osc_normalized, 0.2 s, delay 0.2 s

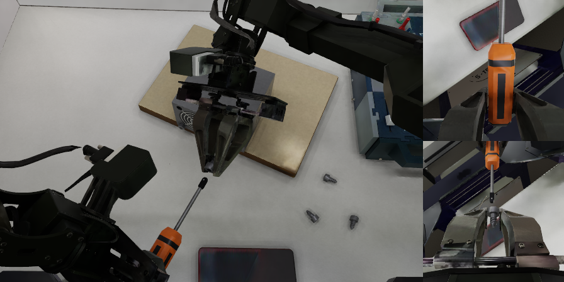R 215 9 230, -85 23 -47, 44 81 -38, 13. L 69 86 233, -6 -40 -91, -46 -80 38, 24. Camera 22 -6 677, 44 4 -89, 2 -100 -4

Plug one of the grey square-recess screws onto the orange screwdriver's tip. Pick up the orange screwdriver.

[-0.031, 0.012, -0.007, -0.024, -0.015, -0.025, 1.00, 0.000, 0.000, 0.000, 0.000, 0.000, 0.000, 1.00]
